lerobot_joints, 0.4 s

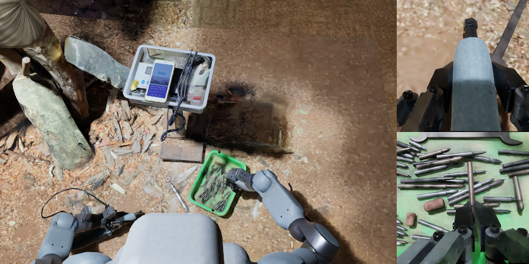R joints -41 57 -22 60 6 -14 -37, 445 -154 15, 21 45 -87, 91 -41 1, 5. L joints 65 -51 -8 -45 -17 -22 64, 275 298 20, 22 -75 -62, -85 -46 26, 38. Camera 5 -46 1545, 42 2 -91, 2 -100 -1
{"right_j1.pos": -40.6, "right_j2.pos": 57.4, "right_j3.pos": -22.2, "right_j4.pos": 60.1, "right_j5.pos": 6.0, "right_j6.pos": -13.8, "right_j7.pos": -37.0, "right_grip.pos": 5, "left_j1.pos": 65.1, "left_j2.pos": -50.6, "left_j3.pos": -8.4, "left_j4.pos": -44.5, "left_j5.pos": -17.4, "left_j6.pos": -22.4, "left_j7.pos": 63.7, "left_grip.pos": 38}

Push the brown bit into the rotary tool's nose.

{"right_j1.pos": -41.1, "right_j2.pos": 53.0, "right_j3.pos": -21.3, "right_j4.pos": 69.5, "right_j5.pos": 7.3, "right_j6.pos": -19.5, "right_j7.pos": -38.5, "right_grip.pos": 0, "left_j1.pos": 65.1, "left_j2.pos": -50.6, "left_j3.pos": -8.4, "left_j4.pos": -44.5, "left_j5.pos": -17.4, "left_j6.pos": -22.4, "left_j7.pos": 63.7, "left_grip.pos": 20}
